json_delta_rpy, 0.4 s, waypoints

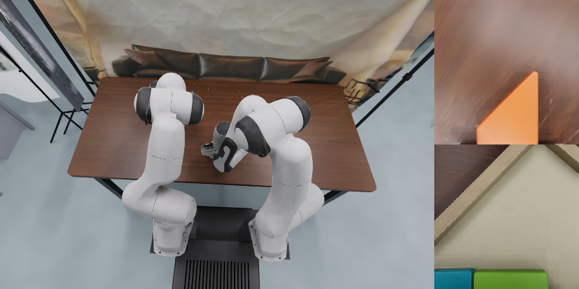R 364 20 25, 10 4 -99, 28 -96 -1, 54. L 571 336 16, 0 0 -100, 86 52 0, 34. Camera -190 37 1125, 48 0 -88, 4 -100 2

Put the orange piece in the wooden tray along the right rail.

{"right": {"position": {"x": 18.1, "y": -19.6, "z": 61.3}, "rotation": {"roll": -0.3, "pitch": 0.8, "yaw": 2.4}, "grip": 0.71}, "left": {"position": {"x": -1.7, "y": -2.5, "z": 21.1}, "rotation": {"roll": 0.1, "pitch": 0.0, "yaw": 0.2}, "grip": 0.41}}
